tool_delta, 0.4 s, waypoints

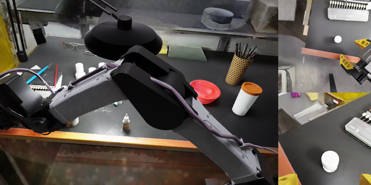R -344 418 401, -72 43 55, 61 0 79, 55. L -417 181 360, -7 89 45, 99 1 15, 94. Camera 484, 5 63 77, 100 -8 0

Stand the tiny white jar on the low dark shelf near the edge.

R503497536502502500499
